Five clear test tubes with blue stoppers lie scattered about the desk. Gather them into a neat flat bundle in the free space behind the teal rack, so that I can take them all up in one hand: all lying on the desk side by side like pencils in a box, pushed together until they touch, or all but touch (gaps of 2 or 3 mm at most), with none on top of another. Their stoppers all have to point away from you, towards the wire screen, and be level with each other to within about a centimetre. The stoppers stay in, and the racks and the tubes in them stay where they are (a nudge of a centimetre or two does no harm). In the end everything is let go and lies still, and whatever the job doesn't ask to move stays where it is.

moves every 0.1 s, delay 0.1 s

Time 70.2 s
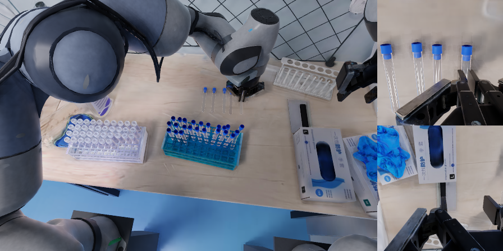C565 R585612311500600500401500511054e547523200 L540681357500600498599499489010e452558302

L499502501
hold
hold
hold
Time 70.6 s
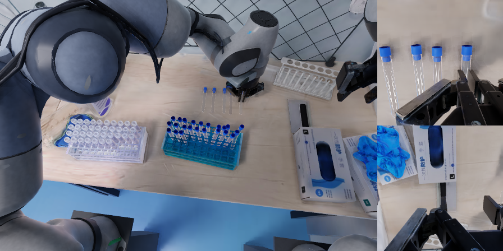C565 R585612311500600500401500511054e547523200 L540682357501600500599499488010e452558301

L499498500
L499498500
L499498500
L499498500
L498497500
L498497500
L498497500
L498497500
L498497500
L498497500
L498498500
L499498499
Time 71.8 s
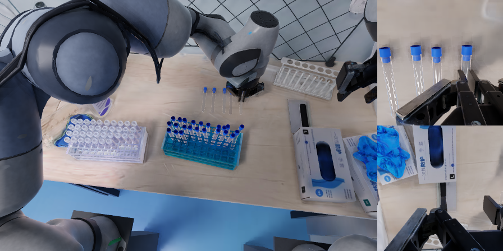C565 R585612311500600500401500511054e547523200 L540682358500600500599500488010e452558301

L499499498
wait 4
L500503499
L500505499
L500505500499499500514
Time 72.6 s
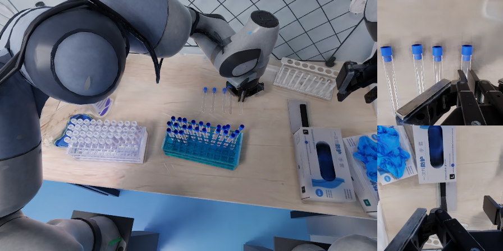C565 R585612311500600500401500511054e547523200 L539682357500600500599500488010e452558301

L500504500500499500510
L501503501500499500510
L502503500
L502502500
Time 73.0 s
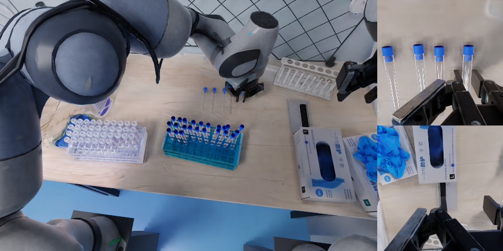C565 R585612311500600500401500511054e547523200 L539682357500600500599500488020e452558301

L502502500
L502502501
L502502501
L502502501
L502502501
L502490501
L502479501
L502471501
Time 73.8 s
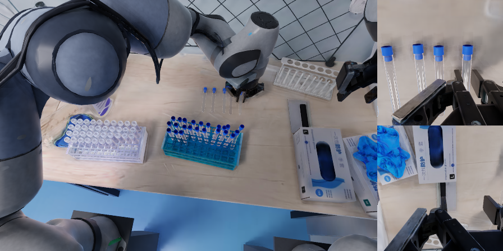C565 R585612311500600500401500511054e547523200 L539682358500600501599500488020e452557300

L501466499
L501471496498489500510
L502479494496479500510
L505489492496462499519
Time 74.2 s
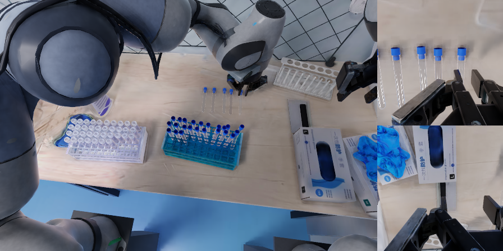C565 R585612311500600500401500511054e547523200 L540673360499600504600501495030e452553298

L508496491496449498510
L511499492496440499519
L513499494497436498510
L515498496498434498510
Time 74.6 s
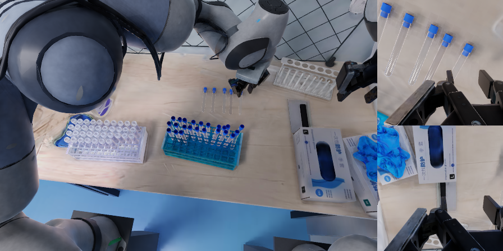C565 R585612311500600500401500511054e547523200 L541672357498600502587500549050e455552296

L516497498498434498500
L515498499498438498500
L515498499498444498500
L513506499498456498500
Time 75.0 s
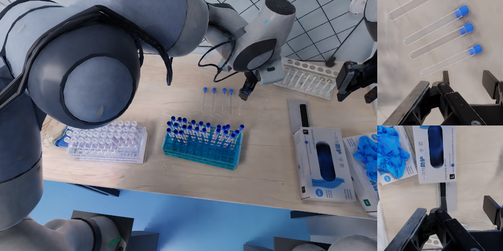C565 R585612311500600500401500511054e547523200 L544672357498600503540499592051e460552292

L511514499497467498500
L509519499497480497500
L508521500497489497500
L508523500496494497500
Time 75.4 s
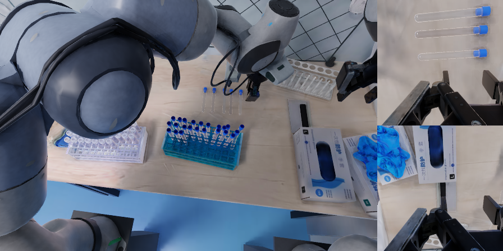C565 R585612311500600500401500511054e547523200 L545673357498600503515497599051e462552291

L508524498496496498500
L508523498496497498500
L509521498496498498500
L510519499497498498500
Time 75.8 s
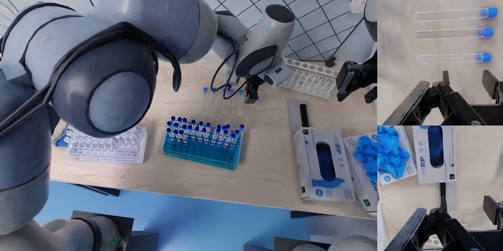C565 R585612311500600500401500511054e547523200 L544677357498600503513498599051e463554292

L510518499497498498500
L510517500497498498500
L510516500497498498500
L510514501497499498500
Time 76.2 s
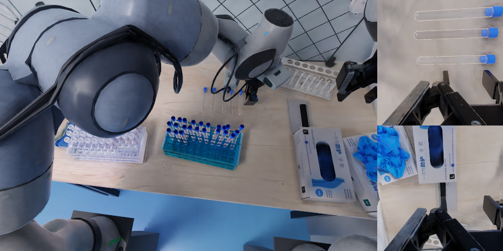C565 R585612311500600500401500511054e547523200 L544680357498600502513498599051e464555292

L510512501497499498500
L510511501497499498500
L510511501497499498500
L510511501497499498500
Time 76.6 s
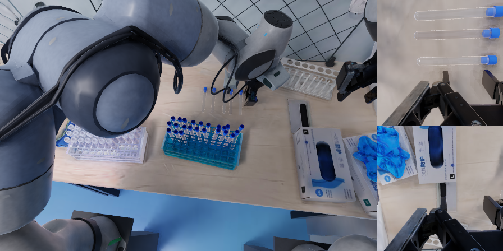C565 R585612311500600500401500511054e547523200 L544680357498600502513498599051e464556293

L509510501497499498500
L507508501
L505504501
L503500500
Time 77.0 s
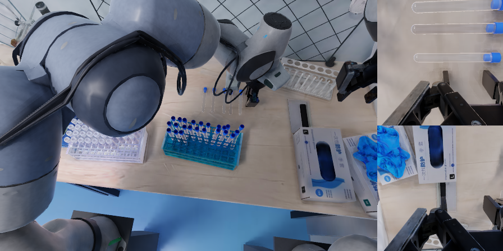C565 R585612311500600500401500511054e547523200 L546683357499600500511500599051e465558294

L501497500
L500497499
L500497499
L500497499
L500497499
L500497498
L499498498
L499498498
L499498498
L499498498
L499498498
L499498498
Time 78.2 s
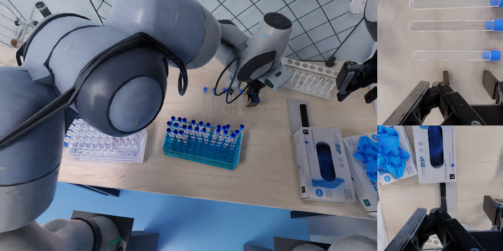C565 R585612311500600500401500511054e547523200 L547683357500600500511500599051e465559294

L499498499
L498498499
L498498499
L498498499
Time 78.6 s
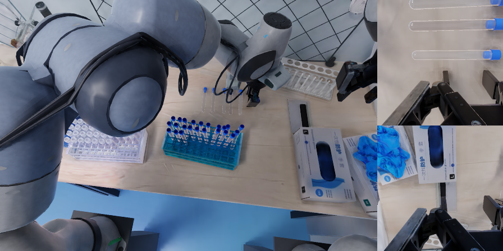C565 R585612311500600500401500511054e547523200 L547683357500600500512500599051e465559294

L496498500
L494498500
L487498501
L480498501
L473498501
L469497500
L466496498
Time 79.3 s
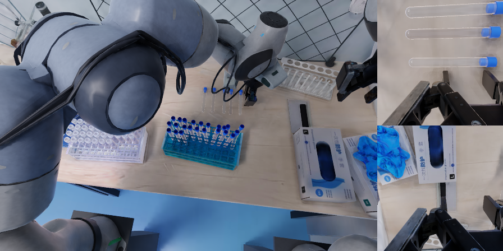C565 R585612311500600500401500511054e547523200 L544684359499600499512501599051e464558294

L464496497
L464496495
L464496495
L464496494
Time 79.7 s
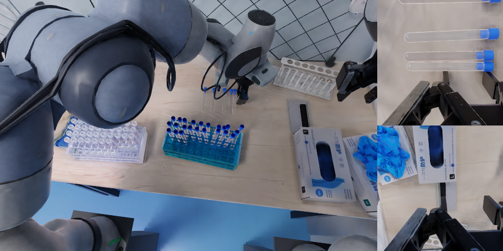C565 R585612311500600500401500511054e547523200 L537684361499600499512501599051e460555295

L464496494
L464496494
L464496494
L464496493
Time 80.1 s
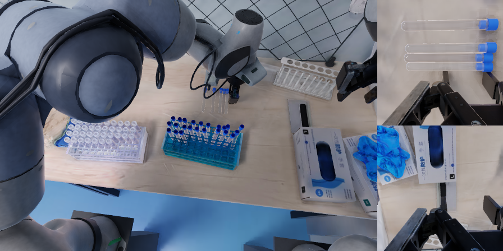C565 R585612311500600500401500511054e547523200 L529684362499600499512501599051e457553295

L464496493
L467496493
L470496492
L474496492
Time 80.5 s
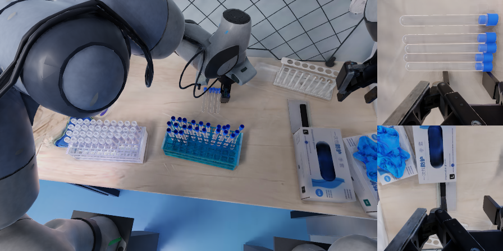C565 R585612311500600500401500511054e547523200 L522684362499600499512501599051e454550295

L478496492
L481496492
L483496492
L484496492
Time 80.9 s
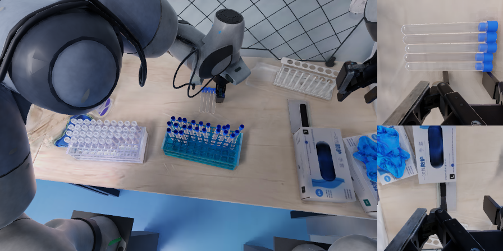C565 R585612311500600500401500511054e547523200 L519684362499600499512501599051e452549295

L485496492
L487496492
L488496492
L491496491
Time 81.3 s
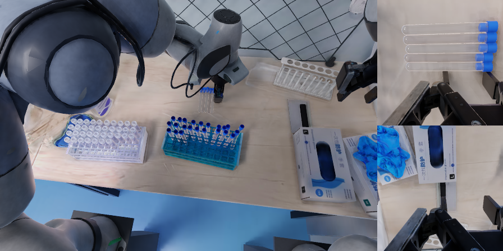C565 R585612311500600500401500511054e547523200 L518684363499600499512501599051e452548295

L494495491
L498493491
L503490490
L504484490
L505478490
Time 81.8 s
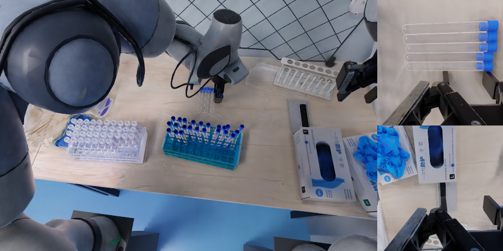C565 R585612311500600500401500511054e547523200 L519683362500600499512501599051e452548294

L502467492
L499458492
L496447493
L495439493
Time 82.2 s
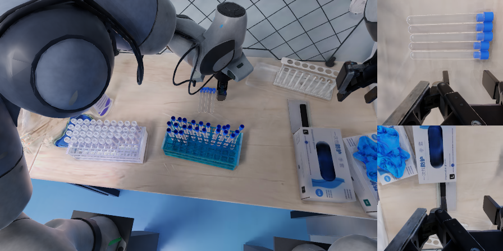C565 R585612311500600500401500511054e547523200 L521675362500600499512501599051e451544291

L494437493500500500512
L493439493500500500512
L492450493500500500537
L492460493500500501526
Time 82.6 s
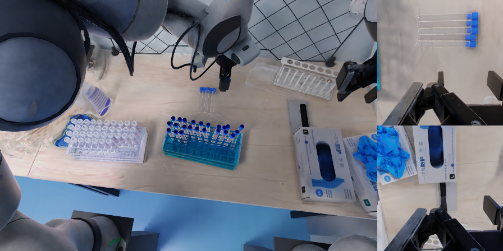C565 R585612311500600500401500511054e547523200 L521658362500600500511500599064e448538285

L492474493500500501524
L493483494500500501511
L494490495
L494494495
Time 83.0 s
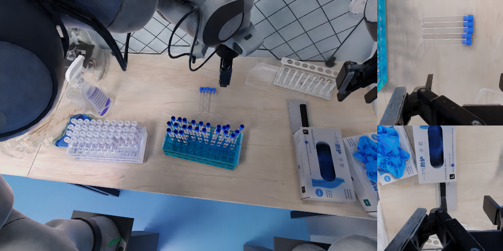C565 R585612311500600500401500511054e547523200 L521652361500600500511500599088e447535282

L494495495
L494495495
L494495495
L494495495
L494495495
L494496496
